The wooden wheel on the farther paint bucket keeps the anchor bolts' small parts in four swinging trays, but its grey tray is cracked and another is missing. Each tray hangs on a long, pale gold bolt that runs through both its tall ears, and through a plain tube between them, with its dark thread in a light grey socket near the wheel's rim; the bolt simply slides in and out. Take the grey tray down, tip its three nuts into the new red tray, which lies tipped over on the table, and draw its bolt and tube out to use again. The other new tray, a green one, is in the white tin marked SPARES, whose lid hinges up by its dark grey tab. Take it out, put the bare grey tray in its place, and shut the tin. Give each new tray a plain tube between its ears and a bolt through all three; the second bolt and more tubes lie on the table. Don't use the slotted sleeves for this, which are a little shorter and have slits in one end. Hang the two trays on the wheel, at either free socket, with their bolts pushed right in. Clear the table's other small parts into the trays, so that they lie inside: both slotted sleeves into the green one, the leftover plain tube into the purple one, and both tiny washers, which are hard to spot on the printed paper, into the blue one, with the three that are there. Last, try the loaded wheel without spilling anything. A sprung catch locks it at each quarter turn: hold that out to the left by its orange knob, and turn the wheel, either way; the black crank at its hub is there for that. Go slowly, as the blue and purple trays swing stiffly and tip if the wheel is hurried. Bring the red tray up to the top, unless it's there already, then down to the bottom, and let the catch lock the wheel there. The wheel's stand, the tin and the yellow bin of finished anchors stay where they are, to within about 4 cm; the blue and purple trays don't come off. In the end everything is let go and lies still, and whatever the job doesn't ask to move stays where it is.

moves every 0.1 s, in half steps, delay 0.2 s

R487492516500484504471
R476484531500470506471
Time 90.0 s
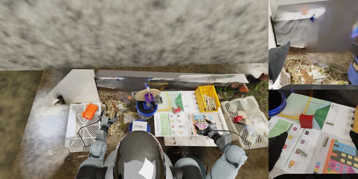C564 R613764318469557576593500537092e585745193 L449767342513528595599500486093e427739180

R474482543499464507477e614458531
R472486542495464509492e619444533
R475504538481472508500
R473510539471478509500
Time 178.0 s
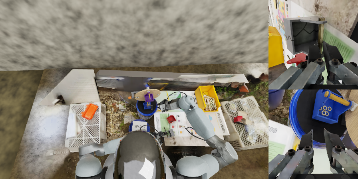C564 R543788353445581519472460587017e624726256 L564810303579558522444582485008e419754260

R568506459487516505500
R543504472491510504500
R541504474491508506500
R550504469489512509500
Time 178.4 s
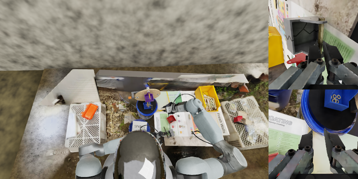C564 R553789346443580519481465592017e629720248 L564810303579558522444582485008e419754260

R571512462485516506500
R548508474491510504500
R546512475491510504500e509484470
R552514468490512506500e510482466
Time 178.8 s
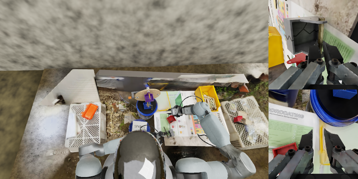C564 R562789341440578517489471595017e633715243 L564810303579558522444582485008e419754260

R568522459486516508500
R548514474491512504500
R546520475491510504500
R549520471490512506500
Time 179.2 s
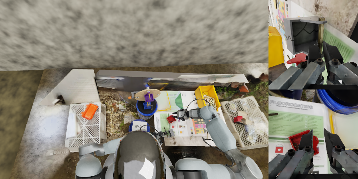C564 R573792334438577517499478598017e636710236 L564810303579558522444582485008e419754260

R567532464485514506500
R546520475491510504500
R546524475491510504500
R549526471490512508500
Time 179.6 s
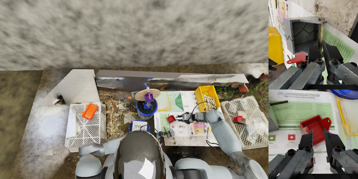C564 R582797329436575516507485599017e637706233 L564810303579558522444582485008e419754260

R561534464488514507500
R545526473491510504500
R537520479493508503500e495510489
R532514483493508503500e494512490
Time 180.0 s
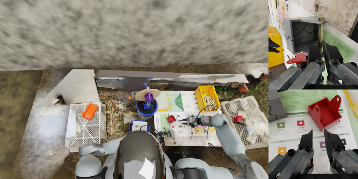C564 R591801323434573516515492598017e637705231 L564810303579558522444582485008e419754260

R530516483493508505500
R524512486495506504500
R519512488494506502500
R515510489496504502500
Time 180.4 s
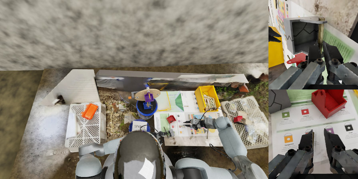C564 R597804320433572517520496598017e637706229 L564810303579558522444582485008e419754260

R512508493497504503500
R510508492
R509506494
R506504493498502501500
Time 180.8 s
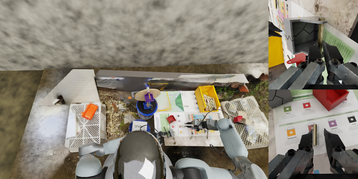C564 R600805319432572517522498597017e636706229 L564810303579558522444582485008e419754260

R506506493496502502500
R507504495
R504502498
hold
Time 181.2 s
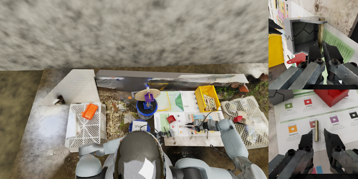C564 R602806318432572516523499597017e636707229 L564810303579558522444582485008e419754260

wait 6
R498514501
R497526499
R498530496
R502522499
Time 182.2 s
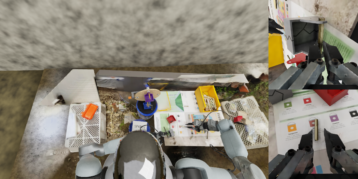C564 R601809317432571516523500597017e636709229 L564810303579558522444582485008e419754260

R501516502
R500514500
R502514499
R502512499
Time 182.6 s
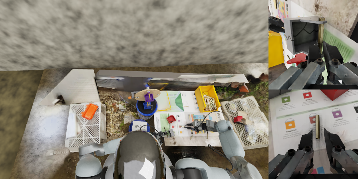C564 R601812317432571516523500597017e634712230 L564810303579558522444582485008e419754260

R502510499
R502510499
R502512499e502498506
R500508500e502496506
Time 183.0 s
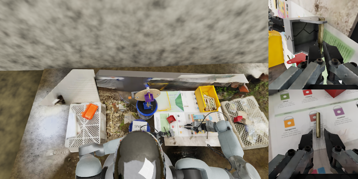C564 R601814317432571516523500597017e634713230 L564810303579558522444582485008e419754260

hold
R503498503
R504500500
R504500500
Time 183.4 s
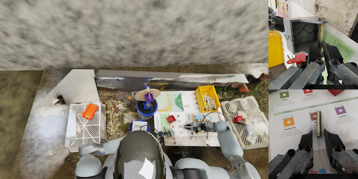C564 R601815317432571516523500597017e634713231 L564810303579558522444582485008e419754260

hold
hold
R503500501500502500483
R501500502500502500483
R500500500500502500489
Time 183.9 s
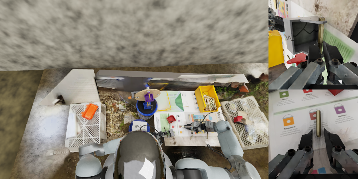C564 R601815317432571516523500597014e634713231 L564810303579558522444582485008e419754260

R500500500500500500494
R499500498500500500494
R500500500500500500494
hold
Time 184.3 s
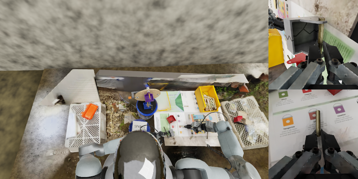C564 R601815317432571517524500597007e634712231 L564810303579558522444582485008e419754260

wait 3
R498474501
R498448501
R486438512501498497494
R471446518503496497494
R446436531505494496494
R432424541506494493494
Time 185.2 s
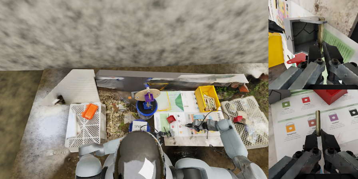C564 R599805319433572517524499597007e637705230 L564810303579558522444582485008e419754260

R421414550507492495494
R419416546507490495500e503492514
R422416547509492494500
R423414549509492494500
